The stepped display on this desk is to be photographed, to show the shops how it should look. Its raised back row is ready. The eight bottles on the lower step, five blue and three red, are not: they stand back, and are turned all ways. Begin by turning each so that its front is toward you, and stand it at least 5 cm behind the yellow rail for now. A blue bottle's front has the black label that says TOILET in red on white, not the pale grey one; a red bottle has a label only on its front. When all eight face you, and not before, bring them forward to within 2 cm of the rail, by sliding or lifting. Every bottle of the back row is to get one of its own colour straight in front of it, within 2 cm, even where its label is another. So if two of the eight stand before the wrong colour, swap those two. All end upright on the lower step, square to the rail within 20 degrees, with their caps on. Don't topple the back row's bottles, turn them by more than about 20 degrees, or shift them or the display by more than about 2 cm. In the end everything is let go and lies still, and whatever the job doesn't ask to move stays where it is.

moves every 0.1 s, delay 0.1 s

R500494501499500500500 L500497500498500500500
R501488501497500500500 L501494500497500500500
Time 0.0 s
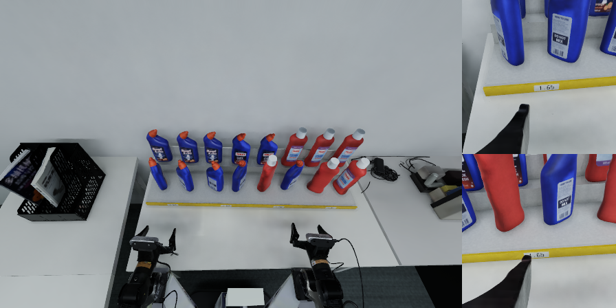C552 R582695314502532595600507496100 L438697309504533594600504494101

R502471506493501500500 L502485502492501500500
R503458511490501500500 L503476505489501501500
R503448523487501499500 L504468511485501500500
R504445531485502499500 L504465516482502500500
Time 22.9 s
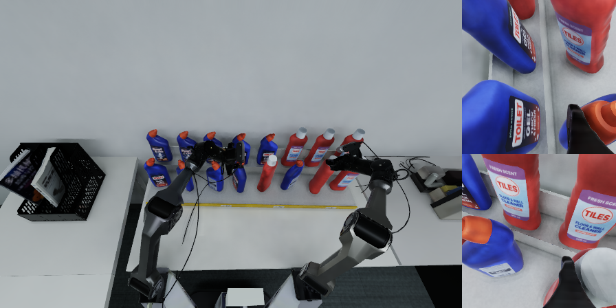C552 R618671380473568568593500536039 L519680377566571525498535406031

R500483499503501499490 L499482500
R500483499503501499490 L499483501
R500484499503501499490 L499484501
R500487499503501499490 L499487502
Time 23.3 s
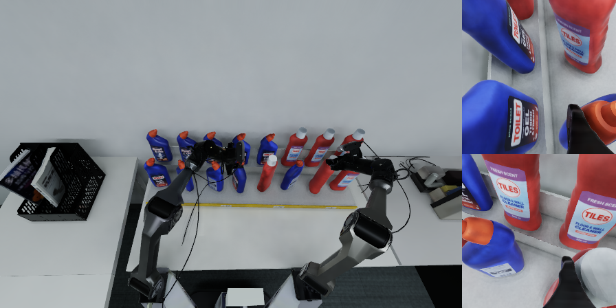C552 R618670380473568569593501536039 L519679377566571525498535406031

R500489499503501499490 L499490501
R501492499 L500494501
R501496500 L500497501
hold
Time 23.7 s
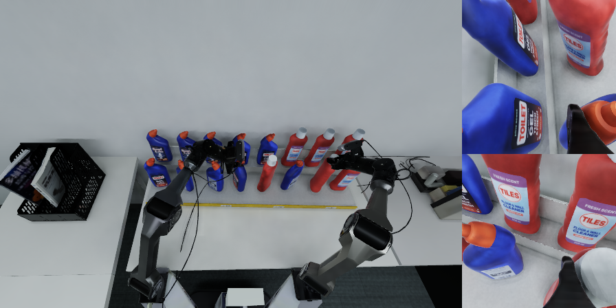C552 R617668379474567570593499536039 L519676377567570526499536407031

hold
hold
hold
hold
hold
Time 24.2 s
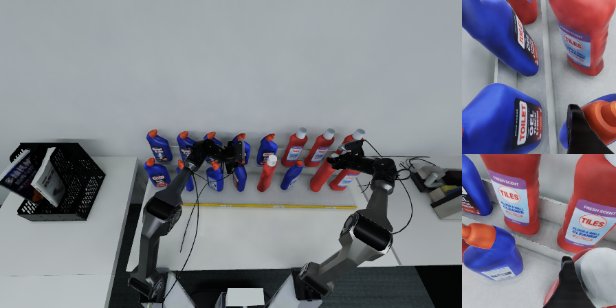C552 R618667379474566570594499535039 L519676377567570526499536407031

hold
hold
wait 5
R502502499499506499490 L501500499499498501490
R503504499499511498490 L502500499499495502490
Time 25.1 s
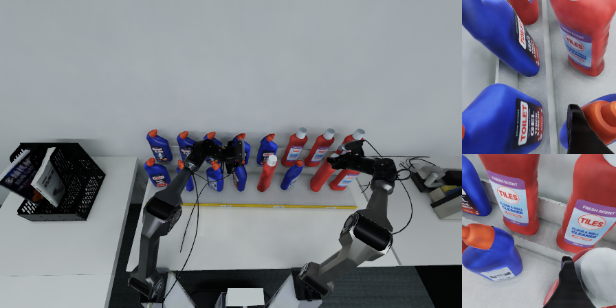C552 R618667379475566571594499534039 L519676377567569527499537407031

R506502499500526498490 L501499501500486501490
R508500500500537497490 L500499502501478501490
R507496502502541497490 L498498504501467500490
R508492503504541496490 L497499505502460499490
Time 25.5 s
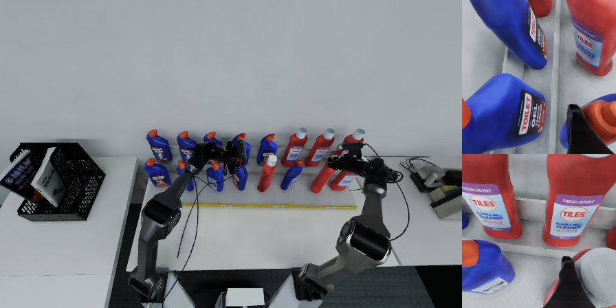C552 R619668379492567574599499512039 L519675378563570535510537408031

R509491504505537496490 L496499506502459499490
R509491504505535495490 L496498507503461499490
R510490504504536494490 L494498508504461500490
R512489503503539494490 L493498509504460501490
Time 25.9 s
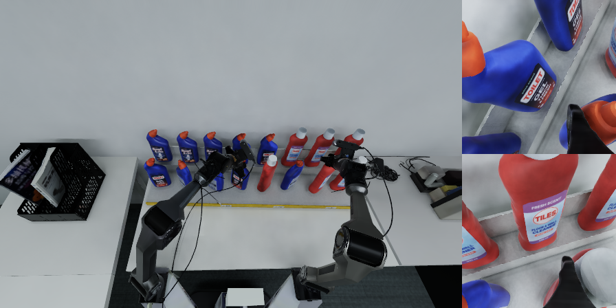C552 R620669378525568569595498468039 L518675378541571557548537420031

R513488502504541493490 L492498509504463502490
R514489502503542493490 L491498509504466502490
R513491502502532492490 L490499507504475503490
R512491501501523492490 L491498506504483503490
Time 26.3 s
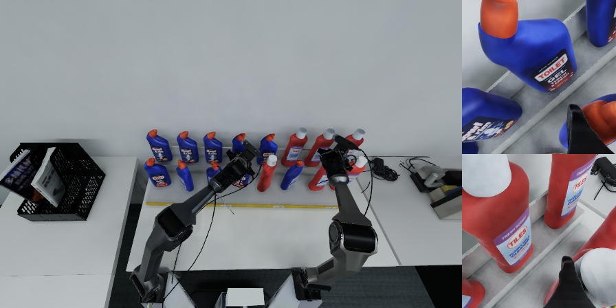C552 R622667378556567549567498426039 L518675379513570571577538449031

R509499502500511492490 L491501506505491503490
R507506505500503491490 L491504506506496503490
R506510505499500491490 L492509506505499504490
R505513506497498492490 L494512505505500505490
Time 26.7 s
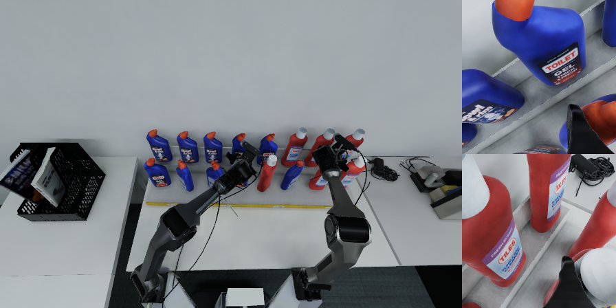C552 R623668377564565541555499416039 L517676379506569572583537458031

R503515505495498494506 L494516504502500506504
R503518504494498495500 L494520503500499507500
R503517503494499495536 L494520502499499507536
R502519503493499495535 L494522502499499508536
